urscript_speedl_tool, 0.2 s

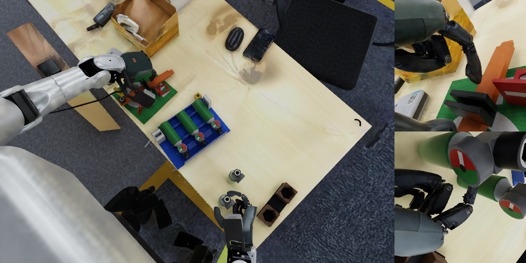R 81 826 45, -69 29 66, 65 -15 75, 33, tips 23 101 130, 3 146 140, -23 94 76, -48 99 82, -69 120 74. L -185 858 446, 0 100 0, -82 0 -58, 45, tips 19 -62 78, 10 -147 141, -18 -102 65, -33 -120 76, -54 -128 64. Camera 901, 0 95 30, 100 0 0

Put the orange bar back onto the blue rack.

speedl(in_tool([0.000, 0.000, 0.000, 0.00, 0.00, 0.00]), a=5) # right
rq_move(255) # right
set_thumb([0.000, 0.000, 0.000]) # right
set_index([0.000, 0.000, 0.000]) # right
set_middle([0.000, 0.000, 0.000]) # right
set_ring([0.000, 0.000, 0.000]) # right
set_little([0.000, 0.000, 0.000]) # right
speedl(in_tool([0.002, 0.001, 0.027, 0.00, 0.00, -0.02]), a=5) # left
rq_move(255) # left
set_thumb([0.002, -0.019, 0.012]) # left
set_index([-0.009, 0.087, -0.033]) # left
set_middle([0.000, 0.000, 0.000]) # left
set_ring([0.000, 0.000, 0.000]) # left
set_little([0.000, 0.000, 0.000]) # left
